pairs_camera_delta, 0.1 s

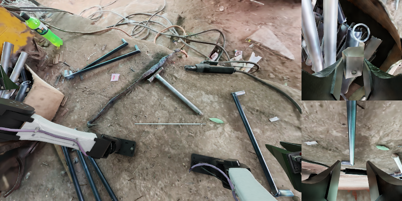R 430 159 356, 6 11 99, -98 19 4, 46. L -649 -67 486, -19 -18 97, 98 -4 19, 33. Camera 551, -11 -30 -95

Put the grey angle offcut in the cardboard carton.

R: position x=+0 y=+0 z=+0 rotation rx=+0.0 ry=+0.0 rz=+0.0 grip=-1 | L: position x=-1 y=+7 z=+26 rotation rx=-1.4 ry=+2.3 rz=-1.2 grip=-33
